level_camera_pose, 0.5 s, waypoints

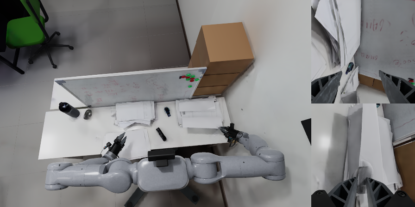R 475 1219 242, -48 69 54, 3 -60 80, 10. L -228 1185 182, 46 30 83, -1 -94 35, 55. Camera 1357, -1 94 34, 100 1 0
R619805311452569554503440580010 L443796295546530583499406535055

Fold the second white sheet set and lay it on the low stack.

R617821323452562562504431572000 L443796295546530583498406534056
